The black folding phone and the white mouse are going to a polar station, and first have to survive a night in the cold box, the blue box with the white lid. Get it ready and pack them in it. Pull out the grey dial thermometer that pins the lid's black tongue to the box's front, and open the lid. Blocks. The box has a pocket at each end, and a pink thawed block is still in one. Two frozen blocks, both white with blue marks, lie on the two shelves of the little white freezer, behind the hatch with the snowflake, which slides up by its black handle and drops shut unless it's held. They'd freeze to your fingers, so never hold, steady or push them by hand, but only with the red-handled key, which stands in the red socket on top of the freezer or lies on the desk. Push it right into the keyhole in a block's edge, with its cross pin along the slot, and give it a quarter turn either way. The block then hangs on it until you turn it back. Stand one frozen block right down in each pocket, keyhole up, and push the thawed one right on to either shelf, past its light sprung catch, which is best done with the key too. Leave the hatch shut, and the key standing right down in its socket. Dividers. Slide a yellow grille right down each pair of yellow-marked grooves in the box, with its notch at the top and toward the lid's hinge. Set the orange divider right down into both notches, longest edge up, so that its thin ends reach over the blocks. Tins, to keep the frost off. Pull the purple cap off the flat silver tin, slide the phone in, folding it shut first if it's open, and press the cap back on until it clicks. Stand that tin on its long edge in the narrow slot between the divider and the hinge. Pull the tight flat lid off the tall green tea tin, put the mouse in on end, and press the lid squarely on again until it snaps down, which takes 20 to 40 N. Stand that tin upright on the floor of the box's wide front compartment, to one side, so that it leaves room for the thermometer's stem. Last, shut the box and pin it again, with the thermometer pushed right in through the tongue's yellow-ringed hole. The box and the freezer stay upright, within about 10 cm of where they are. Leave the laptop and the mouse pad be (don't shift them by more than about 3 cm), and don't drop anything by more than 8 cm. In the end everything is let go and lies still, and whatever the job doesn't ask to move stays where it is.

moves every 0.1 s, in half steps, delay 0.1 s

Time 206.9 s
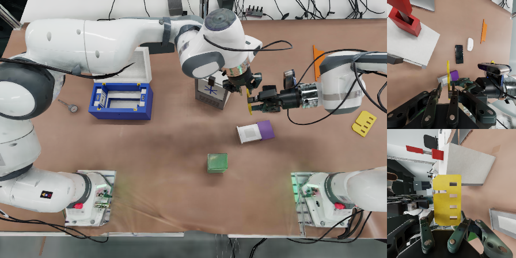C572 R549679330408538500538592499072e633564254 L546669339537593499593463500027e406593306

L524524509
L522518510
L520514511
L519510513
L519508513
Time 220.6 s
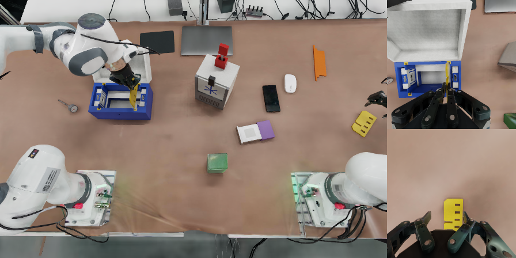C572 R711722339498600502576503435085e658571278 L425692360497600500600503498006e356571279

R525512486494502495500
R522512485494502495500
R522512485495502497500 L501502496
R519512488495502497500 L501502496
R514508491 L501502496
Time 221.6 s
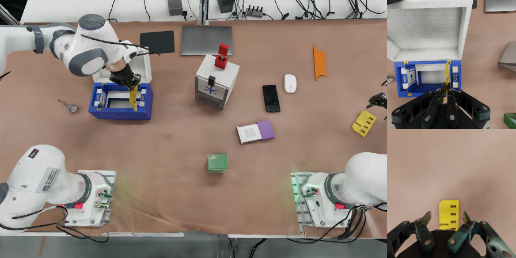C572 R714724337500600499575499433085e660572280 L425693359497600500600503498006e356571279

R497496499
R497496499
R497498499
R497498499
R497498499
R497498499
R497498499 L501504502499500498494
R497498499 L501510504498500494494
R497498499 L501512504498500494494
R497498499 L503512503498502494494
R497498499 L505510503
R497498499 L507508502
R497498499 L507506502
R497498499 L507504502
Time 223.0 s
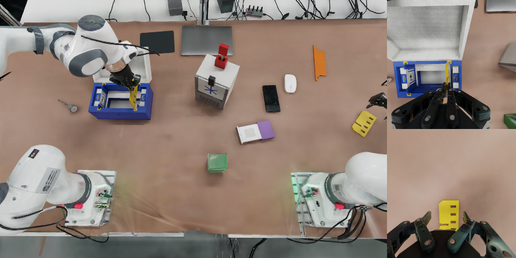C572 R714724337500600499575499433085e660572280 L424694359498600500600502499006e356571279

R497498499 L505504503
R497498499 L504502501
R497498499
R497498499
R497498499
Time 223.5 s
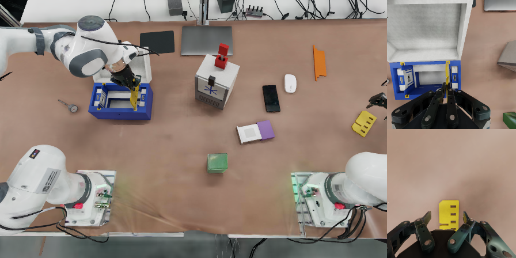C572 R714724337500600499575499433085e660572280 L425694359500600499600500497006e355571280

R497496499
R498496501
R498496501
L499502503
L499508503
L499512503
L498516501
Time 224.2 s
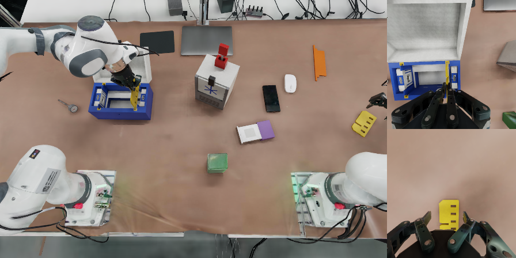C572 R714723337500600500575500433085e659572279 L425695359500600499600500497006e355572280

L498516501
L498516501
L498512501
L498508501
L499506503
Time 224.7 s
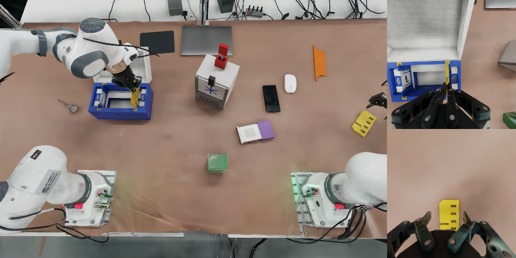C572 R714723337500600500575500433085e659572279 L425697359501600498600499497006e356572282

L499504503
L499504503
hold
hold
L499520503
L499536503
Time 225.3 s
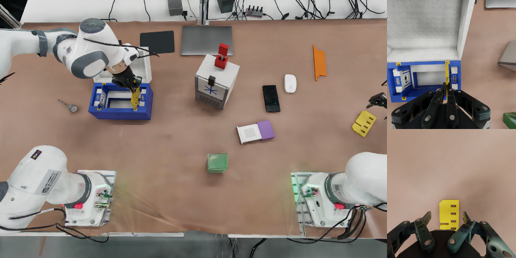C572 R714723337500600500575500433085e659572279 L425698359501600498600499497006e356572282

L499532503
L499532503
L499528503
L499528503
L499520503
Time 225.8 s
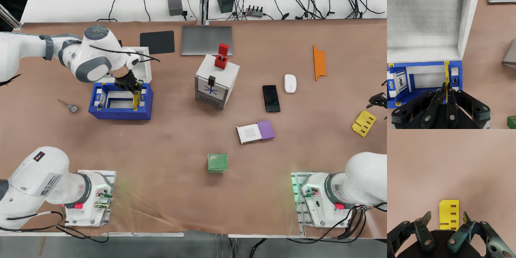C572 R714723337500600500575500433085e659572279 L425704359501600498600499496006e358573285

L499516503
L499516503
L499518503
L499520503
L499520503
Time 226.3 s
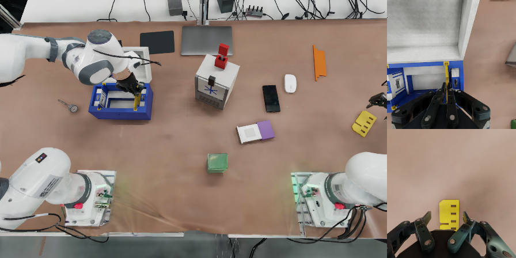C572 R714723337500600500575500433085e659572279 L425708359500600498600500496006e359574287

L499516504
L499510504
L499506504
L499506504
L499506504
L499506504
L499506504
L499506504
L499506504
L499506504
L499506504
L499506504
L499506504
L499506504
L499506504502496499514
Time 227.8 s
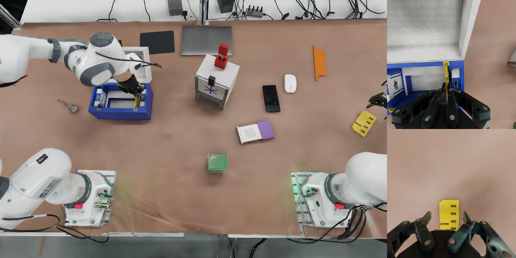C572 R714723337500600500575500433085e659572279 L425710359500600499600500496006e360574288

L499506504502496499512
L499506504502496499512
L497506499
L496504495
L498502494
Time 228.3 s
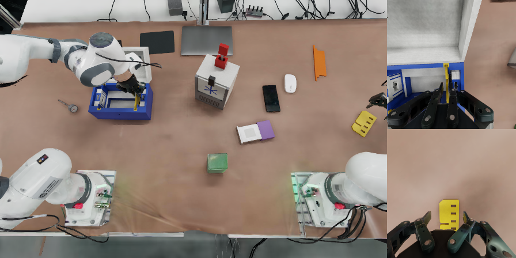C572 R714723337500600500575500433085e659572279 L425710360500600500600500496018e360574289

L498502494
L499502496
L499502496
hold
hold
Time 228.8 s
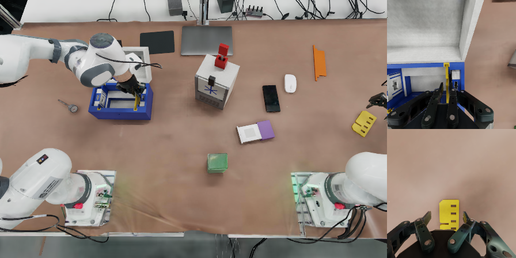C572 R714723337500600500575500433085e659572279 L425710360500600500600500498018e360574289

hold
hold
hold
hold
hold
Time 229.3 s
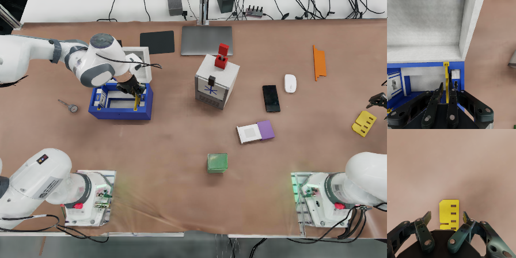C572 R714723337500600500575500433085e659572279 L425711359500600499600500498018e359575289

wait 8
R500522500
R499538498
R501546497
R502554499
R504552501
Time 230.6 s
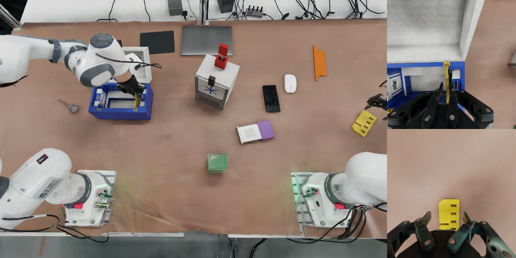C572 R713726336500600499575499434085e660573281 L425710359500600500600500498018e359575289

R506548505
R506540506
R508534506
R508526506
R508526506
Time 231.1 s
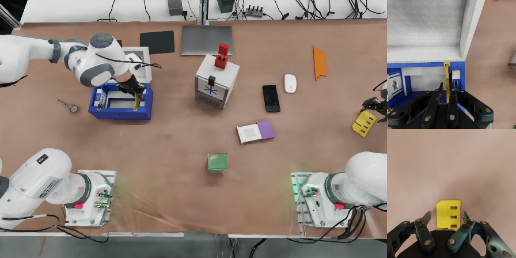C572 R713732336500600498574499433085e663576285 L425710359500600500600500498018e359575289

R508526506
R506528506
R506524506
R508520506
R508514506
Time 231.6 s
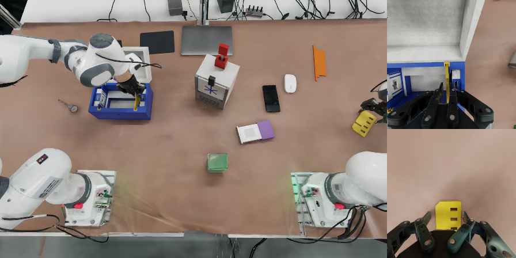C572 R713735336500600498574499433085e664577287 L425710359500600500600500498018e359575289

R508512506
R508510504
R506512505
R505510503
R503510501
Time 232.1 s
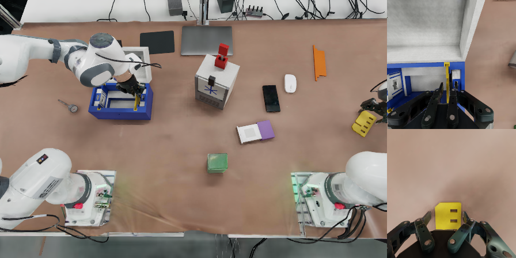C572 R713735336500600499574499433085e665577287 L425710360500600500600500498018e359575289

R503506501
hold
hold
hold
hold
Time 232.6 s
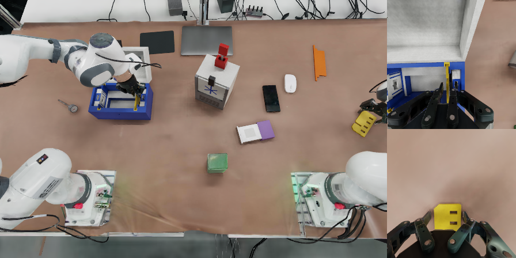C572 R714737336500600500575500433085e666578289 L425710360500600500600500498018e359575289

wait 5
R497498499500500500460
R497498499500500500460
R497498499500500500460
R496498499500500500460
R496500499500500500460
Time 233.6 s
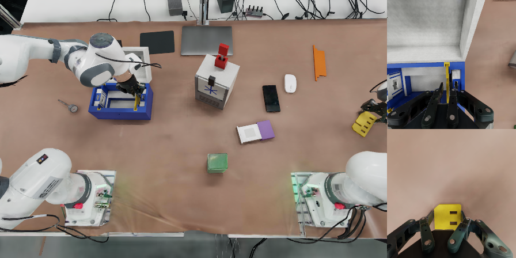C572 R714737337500600500575500433072e666578288 L425710360500600500600500498018e359575289

R497500497500500500460
R497500497
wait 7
R497468499 L502484499500500500510
R497438499 L502470499500500500510
R497430499 L500466500500500500509
R470422503499502503490 L496464501
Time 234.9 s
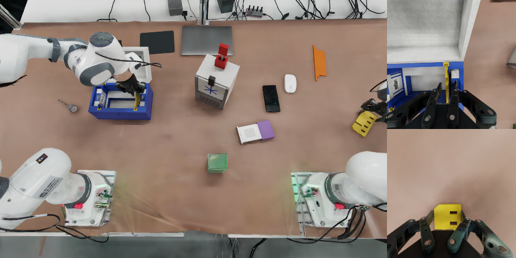C572 R714735337500600500575500434072e664577287 L426708360500600500600500497028e359574288

R443426505500504506490 L494466500
R421432508500506508490 L493464498
R434448504500506506490 L492474496
R427456508500508506490 L500464500497500499500
R421462510500510508490 L509452501496502495500
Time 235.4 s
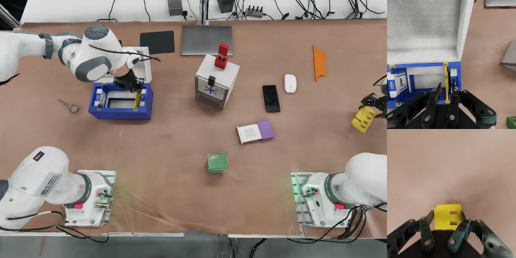C572 R705725339497600501574503433072e657572280 L426702360501600500600499496028e357573285

R409464516501510510490 L516438505495504491500
R423466514500508508490 L516448505495504491500
R423464514500508508490 L525452507491506484500
R418462513500508508490 L535454506489510478500
R410458513502508508490 L544450507485514473500
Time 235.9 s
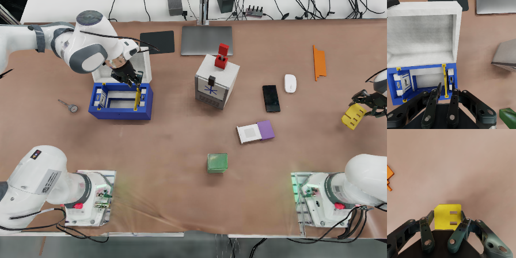C572 R691722341492600502572507431072e652569276 L428692363505600498600495492028e354573282

R424462511502508506490 L541460504486510475500
R421460510502508508490 L541458504487512473500
R417458509500508508490 L545458503487512471500
R409456509500508508490 L549452502486514469500
R423460509500506506490 L544460499486512475500
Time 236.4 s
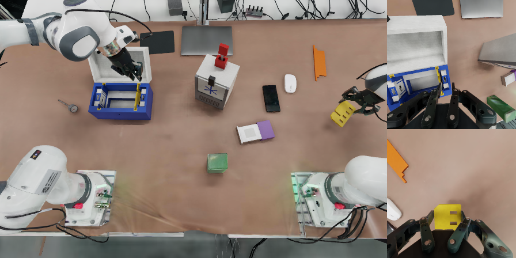C572 R676719343488599503570511429072e647567271 L433683366518598492597481485028e346577286

R421458508502506508490 L544458499488512474500
R418458506502506508490 L544456501487514473500
R410456507500506508490 L545452503487516471500
R424460505500506506490 L538462501488512476500e481528527
R420458504500506506490 L536460501490512474500e479530527
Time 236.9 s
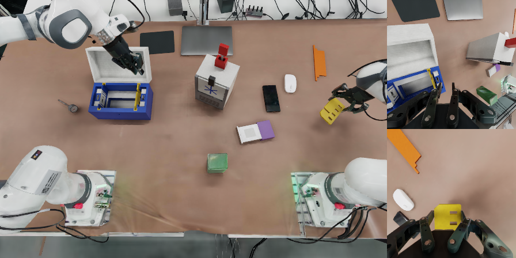C572 R662715345484599504568514428072e643565267 L437676367530594486592467478028e339583290

R417456503500506506490 L536460501489514472500
R408454501500504508490 L536456501489516470500
R423458503502504506490 L532464501490512476500
R421456501500504506490 L532462503490512474500
R418456498500504506490 L532462503489514472500
